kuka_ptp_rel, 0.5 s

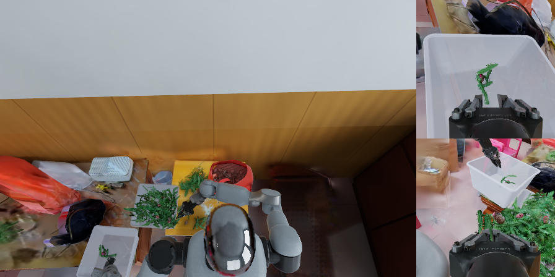R joints -20 84 -57 73 10 -7 -51, 259 261 238, -37 66 -65, 80 58 13, 6. L joints 138 -60 -59 -89 -98 0 -7, 43 685 139, 42 46 -78, 89 -36 27, 30. Camera -115 40 1658, 56 2 -83, -1 -100 -3

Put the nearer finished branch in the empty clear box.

R: GRIP(0.0)
L: PTP_REL {A1 17.57, A2 1.11, A3 -10.62, A4 -17.28, A5 7.69, A6 9.00, A7 -0.55}
L: GRIP(29.9)
